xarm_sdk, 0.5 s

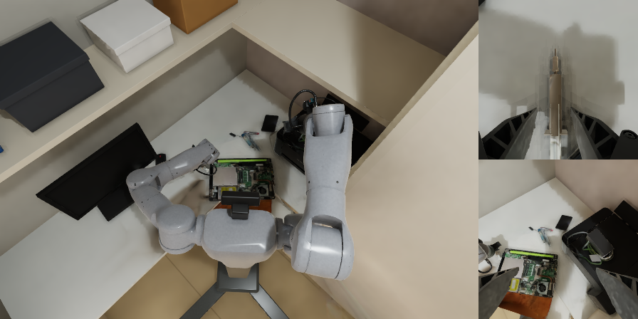R 354 -189 544, 56 10 -82, 18 -98 0, 82. L 443 223 29, 21 28 -94, 80 -60 0, 36. Camera -196 -3 1317, 47 2 -88, 4 -100 0
right.set_servo_cartesian([353.9, -189.1, 543.7, -179.9, -34.7, 10.2])
right.set_gripper_position(843)
left.set_servo_cartesian([443.4, 223.5, 29.2, -179.9, -20.4, 52.8])
left.set_gripper_position(370)

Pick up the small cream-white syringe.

left.set_servo_cartesian([442.3, 223.6, 17.2, -179.8, -20.3, 52.6])
left.set_gripper_position(366)
